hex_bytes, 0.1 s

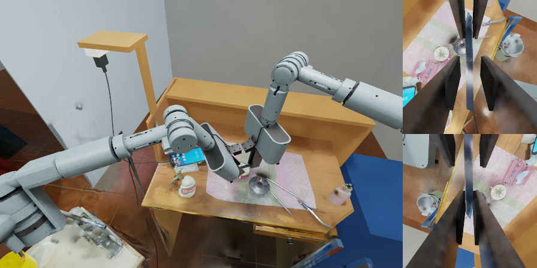R 172 498 383, -1 100 0, -28 -1 96, 9. L 116 505 365, 55 82 16, 28 0 -96, 26. Base. Camera 757, 0 69 72, 100 0 0

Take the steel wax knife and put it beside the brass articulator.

7EF7FF80C8017F9809FFF800800800800800800FFF800800800
